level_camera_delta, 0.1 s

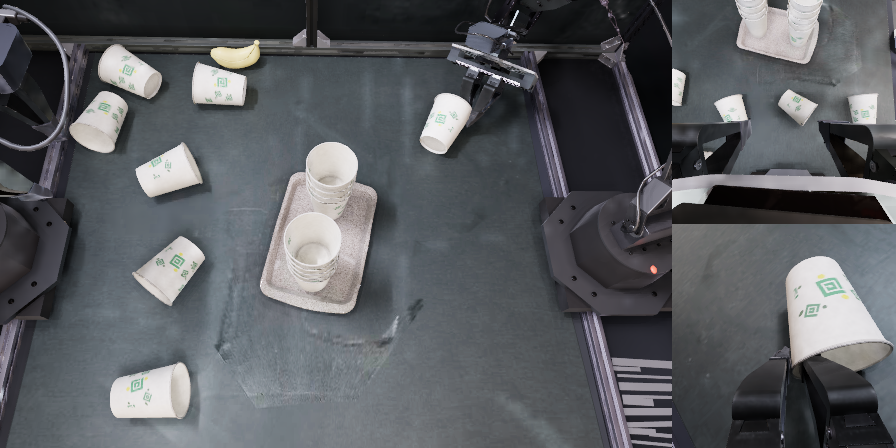R 261 674 496, -35 60 -71, -78 24 59, 4. L -277 432 252, 48 88 1, 4 -1 -100, 63. Camera 711, 4 92 40, 100 -5 0

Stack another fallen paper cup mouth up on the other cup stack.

R499499496500499500496 L500500500500500500500
